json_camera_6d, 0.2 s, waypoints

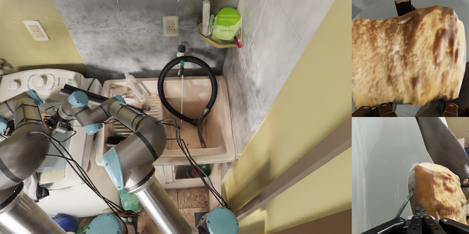R -637 61 1094, -71 45 54, -70 -36 -62, 0. L -773 69 1086, -1 50 87, -4 87 -50, 62. Camera 1067, 0 -57 -82
{"right": {"position": [-0.637, 0.061, 1.094], "rotation": [0.086, 0.817, -0.570, -0.702, -0.356, -0.617], "gripper": 0.000}, "left": {"position": [-0.773, 0.069, 1.086], "rotation": [0.999, 0.043, -0.010, -0.042, 0.867, -0.497], "gripper": 0.062}}

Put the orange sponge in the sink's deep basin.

{"right": {"position": [-0.607, 0.039, 1.073], "rotation": [0.089, 0.818, -0.569, -0.699, -0.355, -0.621], "gripper": 0.000}, "left": {"position": [-0.731, 0.055, 1.065], "rotation": [0.999, 0.042, -0.019, -0.046, 0.866, -0.498], "gripper": 0.062}}
